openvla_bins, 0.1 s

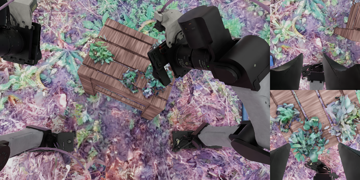R 88 -72 569, -49 -18 85, 74 -60 30, 87. L -284 -102 544, 2 -28 96, 97 23 5, 36. Camera 850, 6 -27 -96

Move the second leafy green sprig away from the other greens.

129 133 126 127 130 129 254 128 128 128 128 128 128 104
